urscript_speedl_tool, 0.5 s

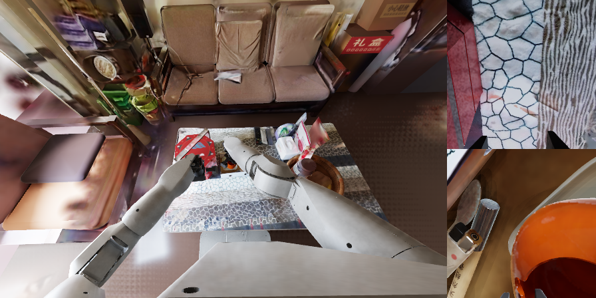R 61 918 437, 19 97 -16, -73 25 63, 13. L -148 785 281, 0 100 -1, 11 -1 -99, 32. Base. Camera 995, -2 86 52, 100 2 0

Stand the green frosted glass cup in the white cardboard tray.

speedl(in_tool([-0.003, 0.004, 0.004, 0.00, 0.00, 0.01]), a=5) # right
rq_move(157) # right
speedl(in_tool([-0.001, 0.002, 0.002, -0.01, 0.00, 0.00]), a=5) # left
rq_move(165) # left
set_base([0.000, 0.000, 0.000])
